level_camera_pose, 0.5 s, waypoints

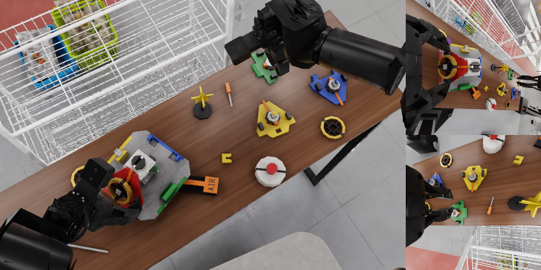R 195 973 565, 14 99 6, -44 0 90, 24. L -180 960 231, 35 81 47, 80 0 -60, 90. Camera 1089, 0 93 36, 100 0 0
R549743391514599506456500590024 L455740308535581547580500440090

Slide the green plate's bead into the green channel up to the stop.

R549743391514599507456500590091 L455740307535581547580500440098
